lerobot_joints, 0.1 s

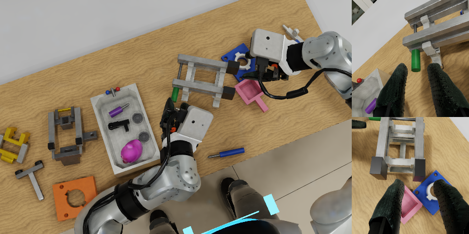R joints -34 -66 19 -1 34 44 58, 329 -181 139, 38 57 -73, 85 -52 4, 33. L joints -52 29 -59 -27 -74 62 71, 314 -19 108, 86 -27 -44, -48 -72 -50, 22. Camera 85 78 951, 24 -10 -97, -38 -92 0
{"right_j1.pos": -34.3, "right_j2.pos": -66.2, "right_j3.pos": 19.4, "right_j4.pos": -0.7, "right_j5.pos": 34.2, "right_j6.pos": 44.0, "right_j7.pos": 57.8, "right_grip.pos": 45, "left_j1.pos": -51.9, "left_j2.pos": 29.4, "left_j3.pos": -58.6, "left_j4.pos": -27.2, "left_j5.pos": -74.0, "left_j6.pos": 61.9, "left_j7.pos": 71.4, "left_grip.pos": 30}

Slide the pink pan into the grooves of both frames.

{"right_j1.pos": -32.2, "right_j2.pos": -68.6, "right_j3.pos": 20.4, "right_j4.pos": -2.9, "right_j5.pos": 29.9, "right_j6.pos": 35.0, "right_j7.pos": 60.2, "right_grip.pos": 45, "left_j1.pos": -51.9, "left_j2.pos": 29.4, "left_j3.pos": -58.6, "left_j4.pos": -27.2, "left_j5.pos": -74.0, "left_j6.pos": 61.9, "left_j7.pos": 71.4, "left_grip.pos": 31}
